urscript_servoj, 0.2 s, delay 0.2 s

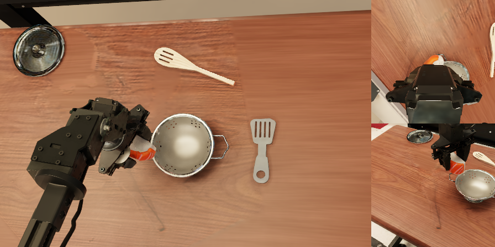R joints -8 -2 24 3 67 -70, 270 -41 96, 3 1 -100, 86 -50 2, 32. Camera 150 -249 724, 23 20 -95, 3 -98 -20
servoj([-0.1397, -0.0340, 0.4271, 0.0448, 1.1687, -1.2296])
rq_move(98)

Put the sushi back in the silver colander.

servoj([-0.3081, 0.0734, 0.3825, 0.0357, 1.1236, -1.3663])
rq_move(150)
